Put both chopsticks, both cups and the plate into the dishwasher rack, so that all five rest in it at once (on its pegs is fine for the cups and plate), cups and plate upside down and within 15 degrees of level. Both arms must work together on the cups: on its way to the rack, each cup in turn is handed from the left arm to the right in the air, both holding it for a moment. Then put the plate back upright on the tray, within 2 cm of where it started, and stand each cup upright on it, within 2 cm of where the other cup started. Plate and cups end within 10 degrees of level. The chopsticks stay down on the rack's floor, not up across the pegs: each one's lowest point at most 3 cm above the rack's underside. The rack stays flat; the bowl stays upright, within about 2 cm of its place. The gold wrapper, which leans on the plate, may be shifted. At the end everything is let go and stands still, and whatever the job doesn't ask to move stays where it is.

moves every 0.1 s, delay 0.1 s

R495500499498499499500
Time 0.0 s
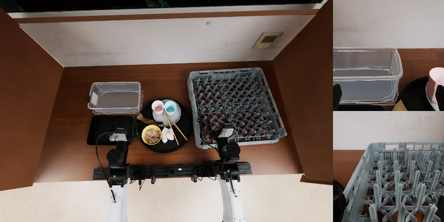C569 R567686307493513599600503507096 L447678304504506600600499496096

R490499499496499499500
R479497497491498497489
R473491496488498496489
R470483495488500496484
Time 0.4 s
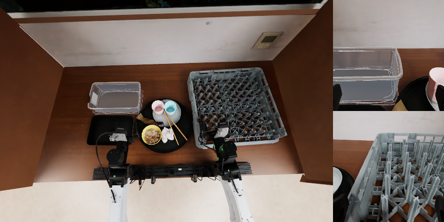C569 R557689305484525595599501517086 L447678304504506600600499496096

R472481496487503496489
R481482499490505497494
R481482501491506498488
R475482499490504498489
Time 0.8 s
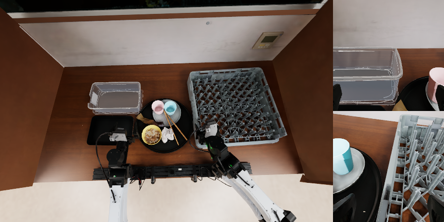C569 R547688303482543588597497522070 L447678304504506600600499496096

R474483499491503499495
R471481500491503501489
R467481500489502501489
R468482500490501501494
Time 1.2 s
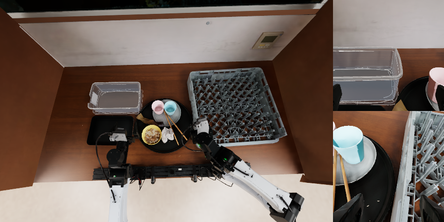C569 R536686300483559579596494526055 L447678304504506600600499496096

R464485500489500502489
R460488497487498501489
R465489498490498502495
R466499497488497502491
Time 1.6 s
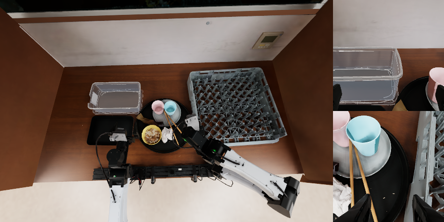C569 R526686300485572568595493529044 L447678304504506600600499496096

R467508495486496501491
R467518495485495501488
R472522494486495501492
R478521494488495501500
